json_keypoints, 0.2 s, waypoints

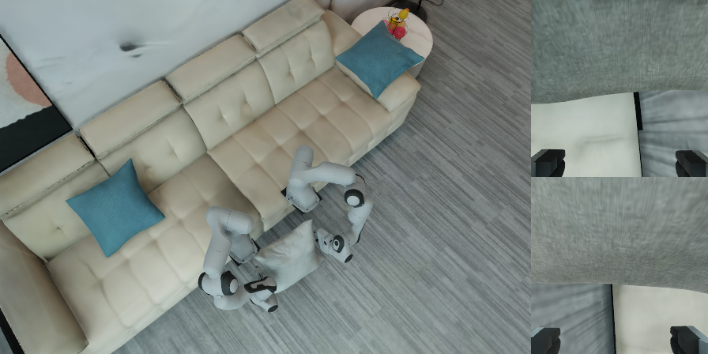R -257 -211 205, 90 6 -43, 44 -6 90, 78. L -205 231 217, 85 -31 -43, -44 6 -90, 78. Camera -700 583 2792, 34 -28 -90, -64 -77 0
{"right": {"points": [-365.1, -218.8, 257.1, -278.8, -208.2, 161.0, -235.9, -213.9, 248.9]}, "left": {"points": [-306.8, 267.8, 268.7, -226.6, 233.7, 172.8, -183.9, 227.6, 260.6]}}

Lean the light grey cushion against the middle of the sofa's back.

{"right": {"points": [-392.8, -196.3, 274.3, -305.6, -167.8, 182.8, -265.1, -174.5, 271.8]}, "left": {"points": [-353.6, 229.0, 278.5, -273.9, 183.0, 187.1, -233.5, 180.2, 276.2]}}
